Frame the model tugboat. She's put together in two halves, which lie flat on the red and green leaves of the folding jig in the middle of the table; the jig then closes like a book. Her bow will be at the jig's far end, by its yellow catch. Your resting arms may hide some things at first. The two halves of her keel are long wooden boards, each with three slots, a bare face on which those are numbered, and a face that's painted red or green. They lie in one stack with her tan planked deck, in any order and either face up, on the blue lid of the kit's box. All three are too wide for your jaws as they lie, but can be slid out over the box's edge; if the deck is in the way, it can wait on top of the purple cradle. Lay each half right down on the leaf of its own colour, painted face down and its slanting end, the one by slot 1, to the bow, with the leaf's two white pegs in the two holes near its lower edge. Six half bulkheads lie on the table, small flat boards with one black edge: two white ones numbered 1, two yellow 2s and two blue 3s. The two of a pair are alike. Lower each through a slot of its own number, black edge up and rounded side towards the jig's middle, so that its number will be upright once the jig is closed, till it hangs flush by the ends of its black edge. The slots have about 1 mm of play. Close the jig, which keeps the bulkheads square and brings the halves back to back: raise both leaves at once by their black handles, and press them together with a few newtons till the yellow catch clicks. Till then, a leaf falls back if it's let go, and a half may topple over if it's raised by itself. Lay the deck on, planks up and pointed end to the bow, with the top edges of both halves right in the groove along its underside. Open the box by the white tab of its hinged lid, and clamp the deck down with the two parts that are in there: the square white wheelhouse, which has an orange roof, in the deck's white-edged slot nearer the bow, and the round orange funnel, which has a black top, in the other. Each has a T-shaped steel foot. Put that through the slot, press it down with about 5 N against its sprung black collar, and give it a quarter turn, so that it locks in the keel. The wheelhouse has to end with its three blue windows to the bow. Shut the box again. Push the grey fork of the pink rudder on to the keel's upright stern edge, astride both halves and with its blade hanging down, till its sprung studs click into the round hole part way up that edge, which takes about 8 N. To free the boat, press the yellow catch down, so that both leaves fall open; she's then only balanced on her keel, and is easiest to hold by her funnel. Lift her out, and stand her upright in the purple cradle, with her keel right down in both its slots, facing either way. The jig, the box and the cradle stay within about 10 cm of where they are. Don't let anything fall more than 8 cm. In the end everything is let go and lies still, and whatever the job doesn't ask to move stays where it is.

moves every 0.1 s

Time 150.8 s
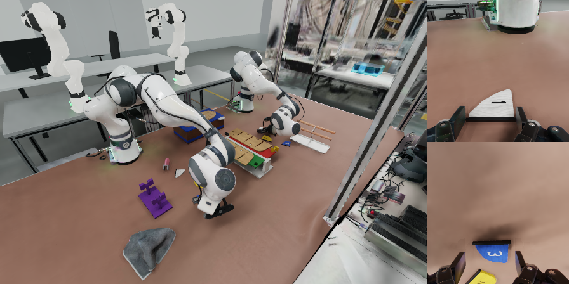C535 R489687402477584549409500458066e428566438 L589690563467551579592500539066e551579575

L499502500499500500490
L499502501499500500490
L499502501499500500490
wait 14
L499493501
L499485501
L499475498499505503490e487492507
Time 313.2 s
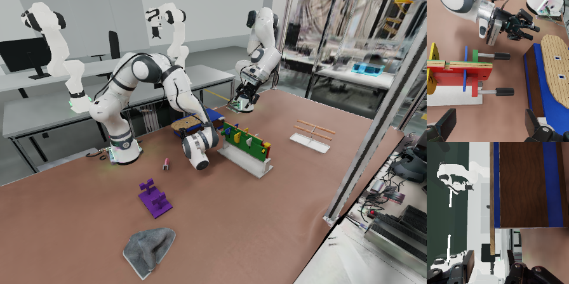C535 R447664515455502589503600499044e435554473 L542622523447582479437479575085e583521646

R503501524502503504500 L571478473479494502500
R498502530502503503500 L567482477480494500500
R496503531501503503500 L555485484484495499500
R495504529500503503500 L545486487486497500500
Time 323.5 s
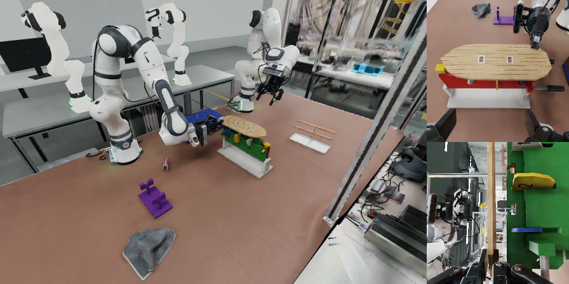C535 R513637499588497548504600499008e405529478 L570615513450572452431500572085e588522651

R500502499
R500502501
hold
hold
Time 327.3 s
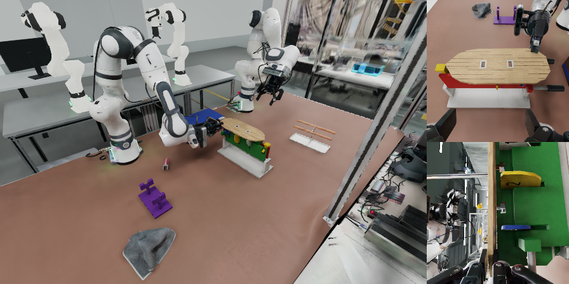C535 R513641500588500548500600500008e408530478 L570616513450572452431500572085e588522651

R500505499
R500505499
R499506498
R499507498
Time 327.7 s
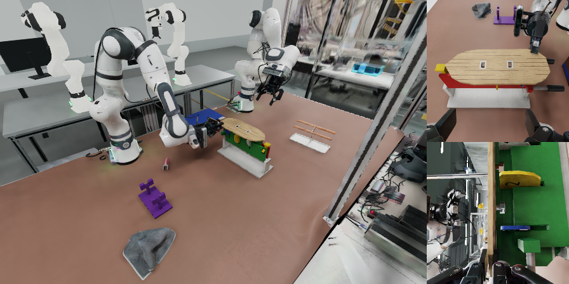C535 R513641500588499548501600501008e409531478 L570616513450572452431500572085e588522651

R498507498
R498507498
R498506498
R498505498
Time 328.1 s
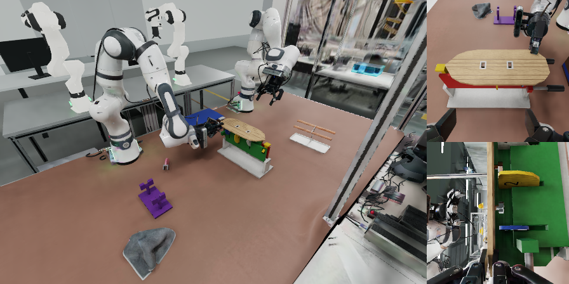C535 R513642500588499548501600501008e409531478 L570616513450572452431500572085e588522651

R498505498
R498505498
R498505498
R498505498
R498505498
R498505498
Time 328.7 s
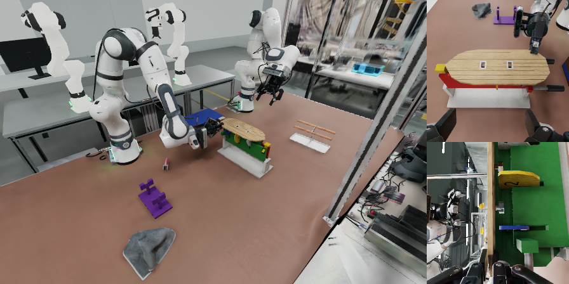C535 R513642500588498548502600501008e410531478 L570616513450572452431500572085e588522651

R498505498
R498505498
R498504498
R498500498
R497496498
R497496498
R497496498
R497496498
R497496498
R497496498
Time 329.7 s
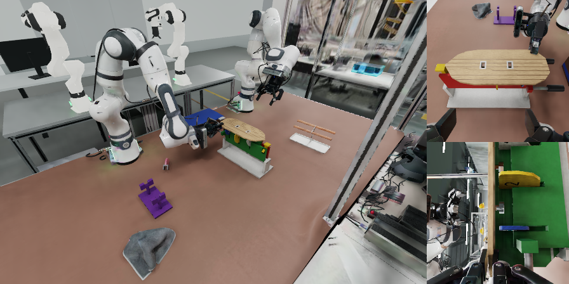C535 R513642500588498548502600500008e410531478 L570616513450572452431500572085e588522651

R497496499
R497496499
R497496500
R497496500
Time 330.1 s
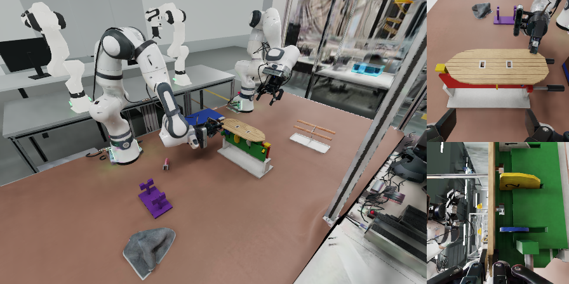C535 R513642500588500547501600498008e408530478 L570616513450572452431500572085e588522651

R497496501
R499496501
R500495501
R501494502
R501494502
R501494502
R501495502
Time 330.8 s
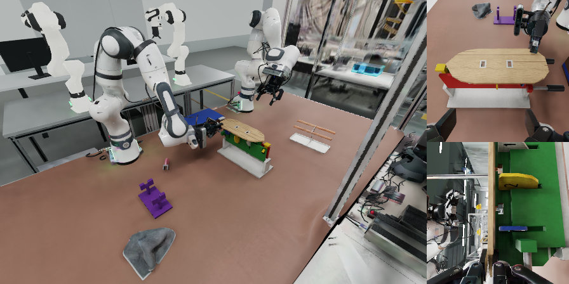C535 R513642499588500547500600499008e408530478 L570616513450572452431500572085e588522651

R501495502
R500497502
R500498502
hold
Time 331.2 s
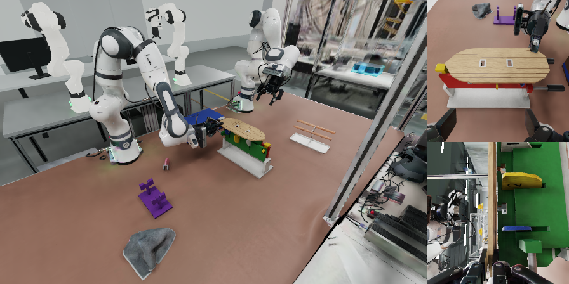C535 R513640499588499547501600500008e407530478 L570616513450572452431500572085e588522651

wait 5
R500502501
R499503501
R499504501
R500505501
R500506501
R501507500
R501508500
R501509500
R501509500
R502509500
R502509500
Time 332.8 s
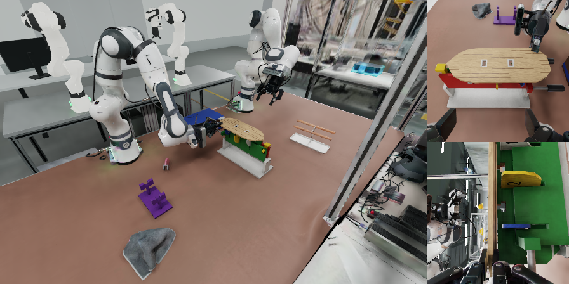C535 R512641500588499547501600500008e408530478 L570616513450572452431500572085e588522651

R502509500
R502509500
R503508499
R503507499
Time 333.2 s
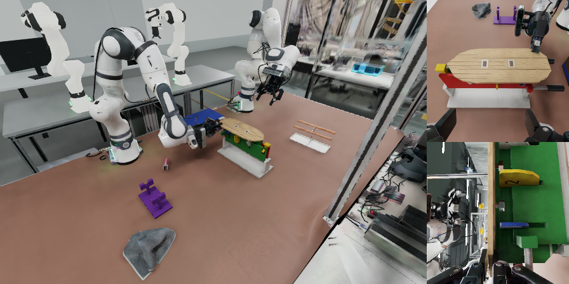C535 R512642500588498548502600500008e409531478 L570616513450572452431500572085e588522651

R504505498
R504504498
R503503498
R502502498
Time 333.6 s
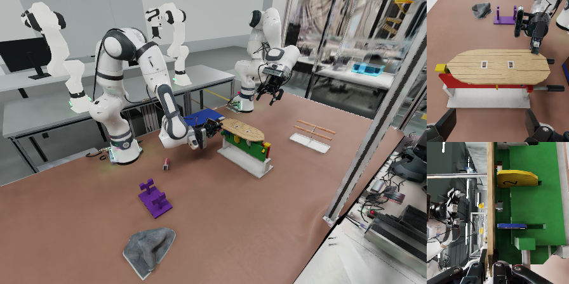C535 R512642500588498548502600500008e410531478 L570616513450572452431500572085e588522651

R501502498
R501502498
R501502498
R501498498
R501493499
R501493499
R500493499
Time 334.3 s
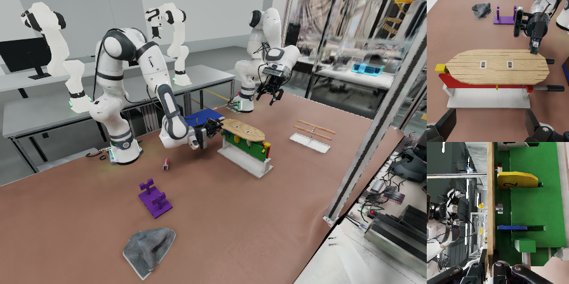C535 R513642500588498548502600500008e410531478 L570616513450572452431500572085e588522651

R499493500
R499493500
R499493500
R499493500
R499493500
R499493501
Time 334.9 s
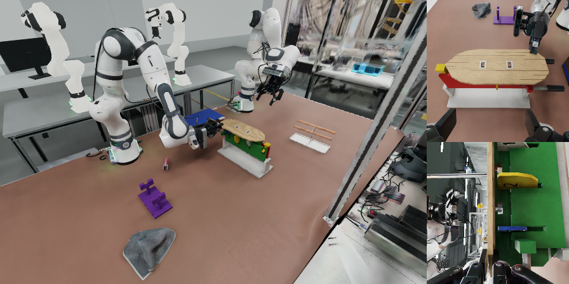C535 R513642500588500548501600499008e409531478 L570616513450572452431500572085e588522651

R499494501
R498494501
R499494501
R498494501
R498494501
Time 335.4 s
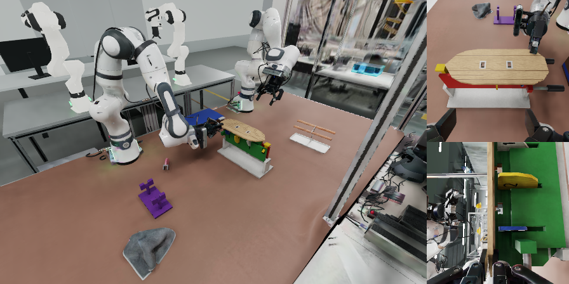C535 R513642499588500548500600499008e408530478 L570616513450572452431500572085e588522651

R498495501
R498495501
R498498501
R497500501
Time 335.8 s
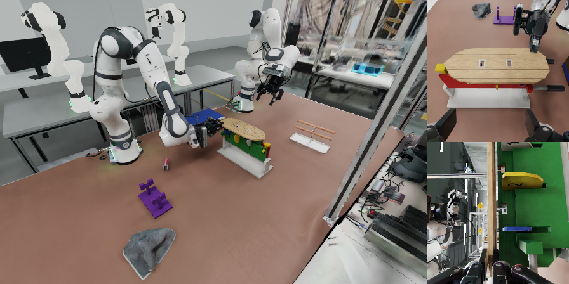C535 R513640500588499548501600499008e407530478 L570616513450572452431500572085e588522651

R497501501
R498502501
hold
hold
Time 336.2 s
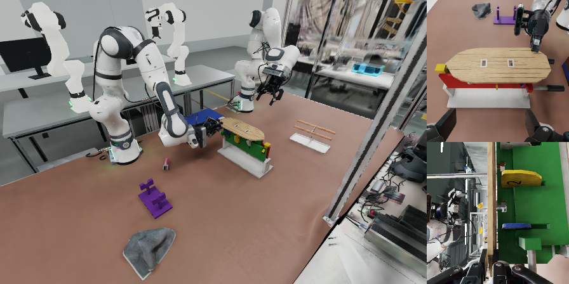C535 R512640500588499548501600500008e407530478 L570616513450572452431500572085e588522651

hold
R502501500
R502501500
R502501500
hold
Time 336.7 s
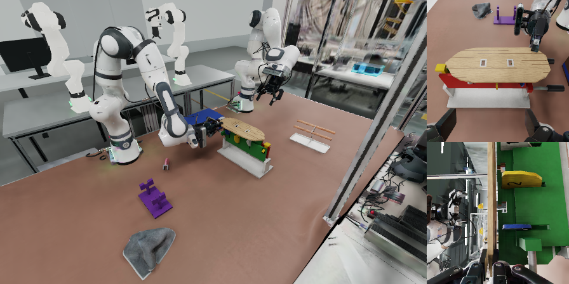C535 R512640500588499548501600500008e407530478 L570616513450572452431500572085e588522651

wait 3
R502503501
R502504500
R502505499
R502506499
R502507499
R502508499
R502509499
R502510499
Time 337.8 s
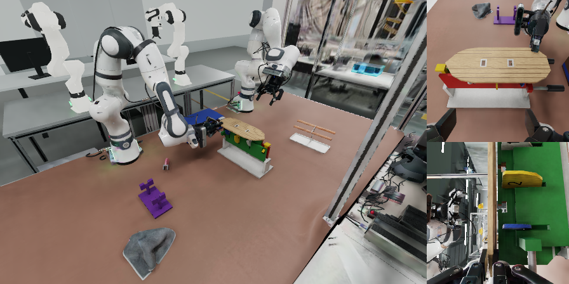C535 R512641500588499548502600499008e407530478 L570616513450572452431500572085e588522651

R502510499
R503509499
R503508499
R503507498
